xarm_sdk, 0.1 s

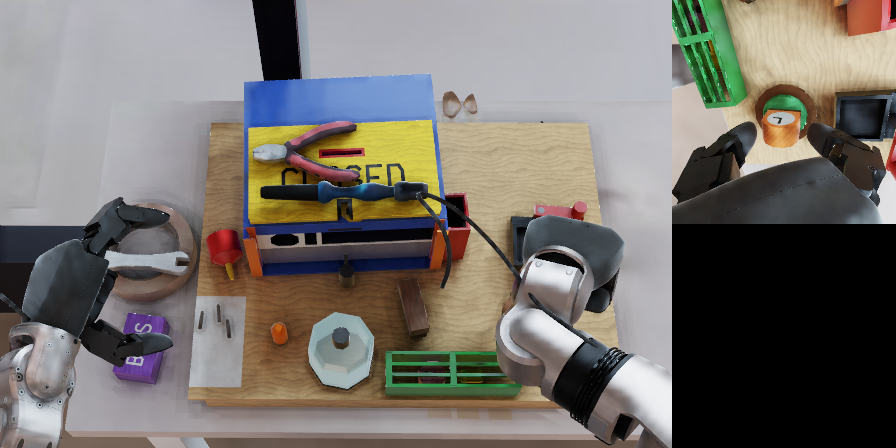R 334 -180 73, -18 -2 -98, 98 -13 -18, 48, tips -13 47 128, -15 104 126, -47 34 57. L 313 181 148, 24 -88 -41, 92 7 38, 95, tips 36 23 118, 36 134 125, 51 33 44. Camera 3 2 892, 45 3 -89, 4 -100 -1
right.set_servo_cartesian([334.1, -179.6, 72.6, -169.7, 2.4, 83.0])
right.set_gripper_position(430)
right.move_thumb(-13.2, 47.3, 128.4)
right.move_index(-14.7, 103.9, 126.0)
right.move_middle(-47.3, 34.2, 56.8)
left.set_servo_cartesian([312.8, 181.5, 148.1, 136.8, 56.2, 56.5])
left.set_gripper_position(850)
left.move_thumb(35.7, 23.0, 118.0)
left.move_index(36.0, 133.8, 124.6)
left.move_middle(51.0, 33.2, 44.3)

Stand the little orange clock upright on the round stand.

right.set_servo_cartesian([333.2, -178.3, 64.4, -169.9, 2.7, 82.7])
right.set_gripper_position(483)
right.move_index(-14.6, 103.5, 125.9)
